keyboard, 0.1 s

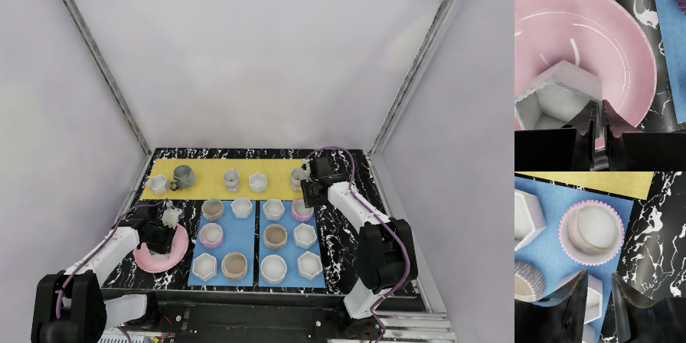R 186 771 493, -9 87 48, 98 0 18, 24. L -344 838 348, 16 94 31, 92 -2 -39, 4. Camera 885, -2 76 65, 100 2 0

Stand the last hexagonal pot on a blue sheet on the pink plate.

L> x4
